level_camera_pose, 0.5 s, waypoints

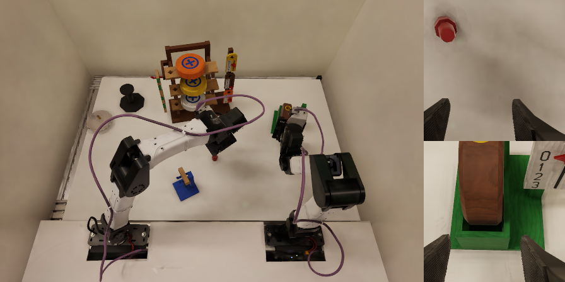R 311 865 573, 22 29 93, 97 0 -23, 50. L 45 824 461, 0 88 47, 82 -27 50, 46. Camera 964, 1 86 50, 100 -1 0
R578716393522529593597500477050 L511706365500588547582473550046

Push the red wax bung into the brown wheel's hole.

R577717393522530593597501477050 L510717363479586547580488558046
